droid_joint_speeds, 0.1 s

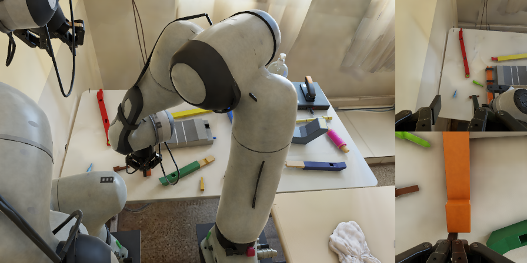R joints 58 7 -15 -154 21 153 21, 275 60 42, -15 2 -99, 5 -100 -3, 0. L joints 10 -63 -4 -139 -5 101 2, 312 223 530, 42 4 -90, 9 -100 0, 48. Camera -317 -1 922, 66 -13 -74, -12 -99 7

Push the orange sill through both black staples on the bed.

[-0.04, 0.05, -0.01, 0.09, 0.00, -0.05, -0.04, 1.00, 0.00, 0.00, 0.00, 0.00, 0.00, 0.00, 0.00, 0.46]
